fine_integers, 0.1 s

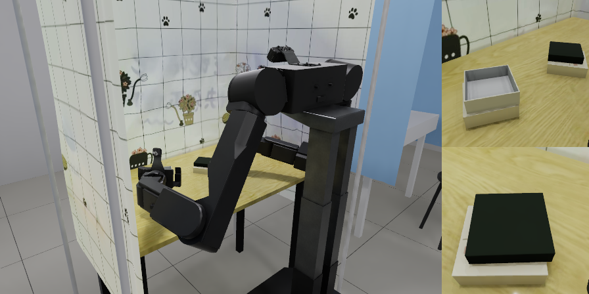R 450 -47 71, 73 51 -45, 57 -82 0, 99. L 360 298 126, 74 -65 -17, -66 -75 0, 99. Camera -562 792 598, 72 -60 -34, -64 -77 0
45041,-4657,7083,-23279,-7363,-14271,9914,35987,29756,12607,19727,-7541,16557,9910

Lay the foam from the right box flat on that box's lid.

46702,-3359,6384,-23162,-7548,-14193,9982,35987,29748,12609,19719,-7563,16562,9910
